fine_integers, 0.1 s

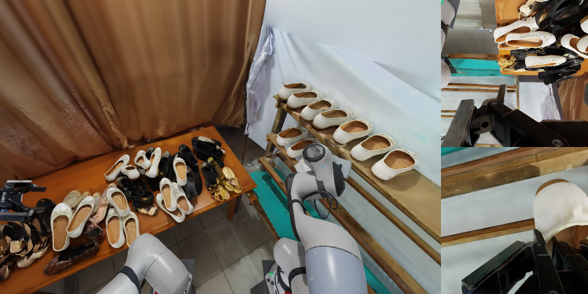R 343 -457 410, 26 -62 -74, 95 28 10, 9. L 174 693 466, 36 -61 -71, 86 51 0, 88. Camera -129 70 1092, 68 -2 -73, 0 -100 3
34331,-45695,40988,15048,19398,-4683,916,17421,69335,46551,11936,20948,-4954,8800

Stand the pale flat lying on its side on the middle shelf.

35757,-47087,37454,14794,20248,-5370,17,17406,69330,46534,11939,20945,-4967,8800
